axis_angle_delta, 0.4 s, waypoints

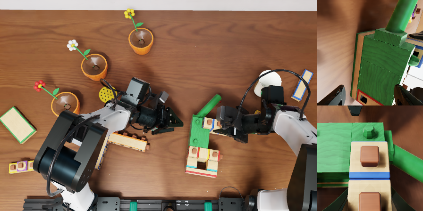R 254 -159 71, 13 73 -67, 99 -16 1, 32. L 256 -22 65, -13 -84 -52, 8 -53 84, 47. Camera 24 31 901, 34 0 -94, 0 -100 0

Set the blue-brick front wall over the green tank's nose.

right position: 0.0 -0.2 -0.7; rotation: -0.06 0.97 -0.22 1.3; gripper: 0.0
left gripper: 4.8
